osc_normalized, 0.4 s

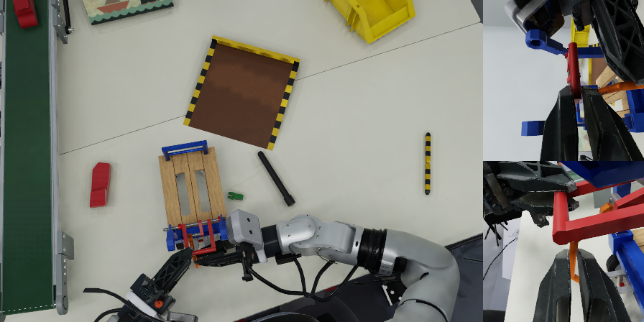R 233 51 88, 13 98 -17, 96 -17 -22, 6. L 237 69 132, 54 -84 -1, -2 0 -100, 7. Camera 78 37 947, 32 -11 -94, -33 -94 0

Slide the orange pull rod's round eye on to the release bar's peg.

[-0.002, 0.005, 0.043, 0.009, 0.023, 0.016, 1.00, 0.000, 0.000, 0.000, -0.002, 0.001, 0.003, 1.00]
